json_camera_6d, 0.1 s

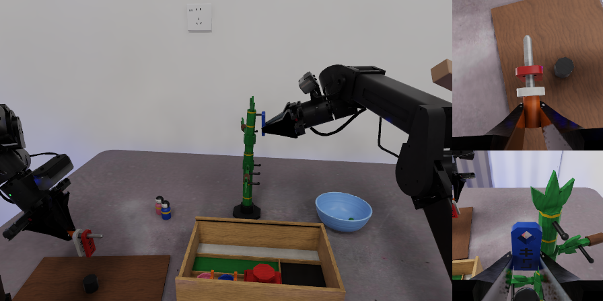R 93 -52 713, -91 27 31, 19 -38 90, 24. L -313 164 612, 52 79 32, -13 45 -88, 13. Camera 478, 0 -93 -38
{"right": {"position": [0.093, -0.052, 0.713], "rotation": [-0.361, -0.884, -0.297, 0.190, -0.382, 0.905], "gripper": 0.024}, "left": {"position": [-0.313, 0.164, 0.612], "rotation": [0.841, -0.419, -0.343, -0.135, 0.451, -0.882], "gripper": 0.013}}

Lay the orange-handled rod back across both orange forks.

{"right": {"position": [0.106, -0.040, 0.694], "rotation": [-0.362, -0.884, -0.295, 0.189, -0.379, 0.906], "gripper": 0.013}, "left": {"position": [-0.286, 0.153, 0.613], "rotation": [0.835, -0.443, -0.326, -0.135, 0.409, -0.902], "gripper": 0.000}}
